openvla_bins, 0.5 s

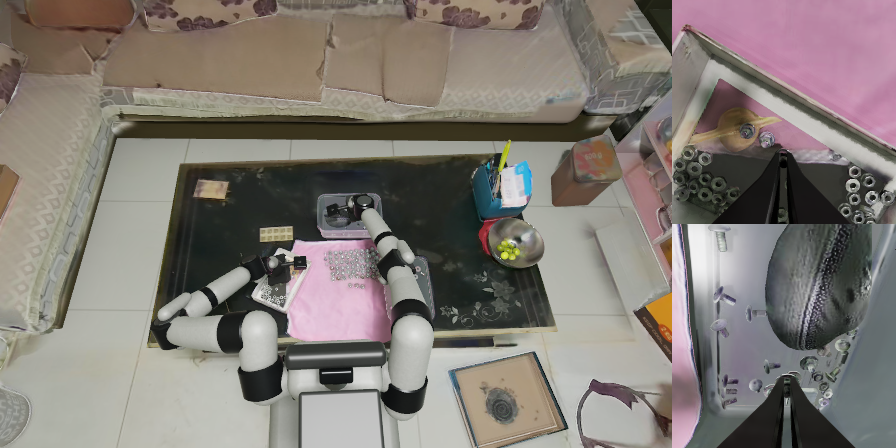R 74 -27 1500, -2 37 93, -17 -91 36, 4. L -170 190 1393, 33 44 83, 10 86 -50, 4. Camera 1345, 1 -49 -87

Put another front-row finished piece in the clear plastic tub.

128 131 135 128 130 133 0 128 130 131 128 128 128 0
